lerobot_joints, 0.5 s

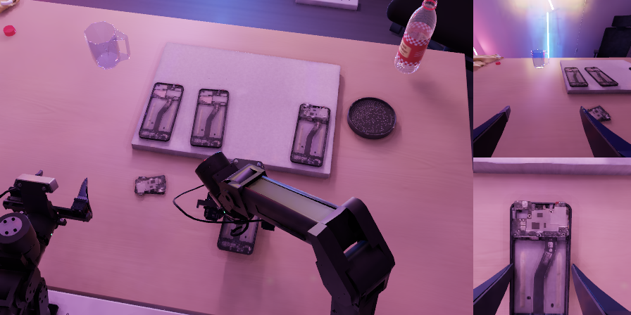R joints 49 100 66 -39 19 46, 275 -61 48, 37 0 -93, -1 -100 -1, 74. L joints 3 0 -1 -3 2 1, 247 301 132, 99 0 -12, 0 -100 -2, 88. Camera -227 -137 1066, 53 9 -84, 17 -99 0
{"right_j1.pos": 49.4, "right_j2.pos": 99.8, "right_j3.pos": 66.0, "right_j4.pos": -39.3, "right_j5.pos": 19.1, "right_j6.pos": 46.4, "right_grip.pos": 84, "left_j1.pos": 2.7, "left_j2.pos": 0.4, "left_j3.pos": -0.9, "left_j4.pos": -3.4, "left_j5.pos": 1.8, "left_j6.pos": 1.3, "left_grip.pos": 100}

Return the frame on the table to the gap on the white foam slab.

{"right_j1.pos": 44.3, "right_j2.pos": 104.9, "right_j3.pos": 75.8, "right_j4.pos": -42.3, "right_j5.pos": 17.8, "right_j6.pos": 41.5, "right_grip.pos": 71, "left_j1.pos": 2.7, "left_j2.pos": 0.4, "left_j3.pos": -0.9, "left_j4.pos": -3.4, "left_j5.pos": 1.8, "left_j6.pos": 1.3, "left_grip.pos": 100}
